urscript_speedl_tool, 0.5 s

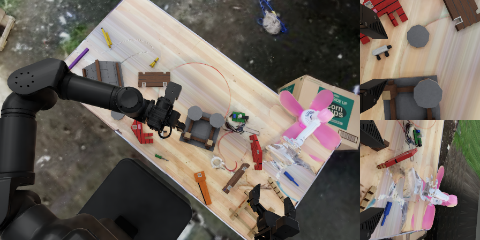R 350 853 -110, 32 61 72, 91 2 -42, 108. L -46 880 142, 0 100 -1, 91 0 -40, 77. Camera 985, 0 98 18, 100 0 0

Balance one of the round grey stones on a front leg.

speedl(in_tool([0.000, 0.000, 0.000, 0.00, 0.00, 0.00]), a=5) # right
rq_move(0) # right
speedl(in_tool([-0.023, -0.147, 0.009, 0.01, 0.00, 0.09]), a=5) # left
rq_move(70) # left
